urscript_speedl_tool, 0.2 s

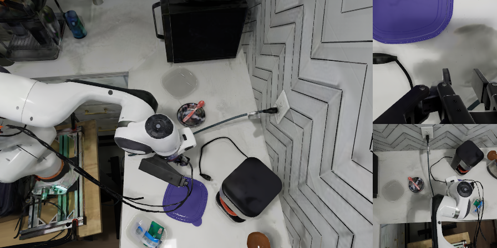R -59 878 291, 4 100 5, -91 2 42, 31. Camera 1006, -1 89 46, 100 1 0

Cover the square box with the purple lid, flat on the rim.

speedl(in_tool([0.216, -0.012, 0.093, -0.05, 0.10, -0.26]), a=5)
rq_move(169)
